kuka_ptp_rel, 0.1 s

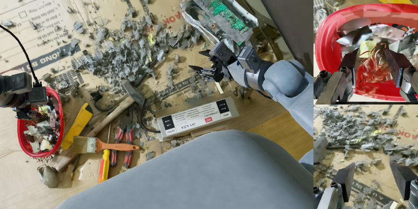R joints -84 49 23 92 23 -12 -22, 417 -285 133, 66 38 -64, 50 -87 0, 51. L joints 28 -62 16 -62 33 3 76, 484 184 91, -6 -20 -98, -97 26 1, 36. Camera 82 1 1189, 24 -11 -96, -43 -90 0

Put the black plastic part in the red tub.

R: GRIP(49.7)
L: PTP_REL {A1 1.00, A2 1.24, A3 -0.56, A4 -3.46, A5 -0.61, A6 1.90, A7 0.58}
L: GRIP(74.3)
